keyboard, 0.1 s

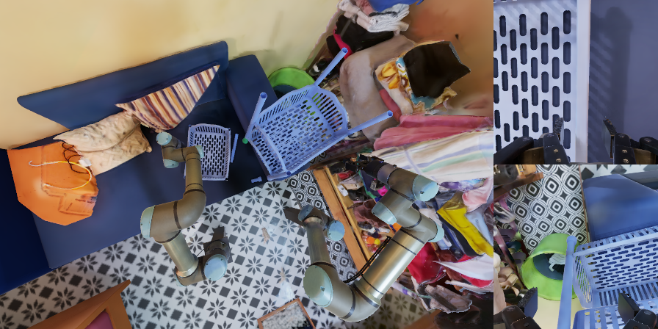R 604 755 148, -11 87 49, -97 1 -24, 88. L -282 1262 272, 19 98 -1, -98 19 4, 45. Camera 1334, 12 98 14, 99 -12 0

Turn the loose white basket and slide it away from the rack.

L> x3
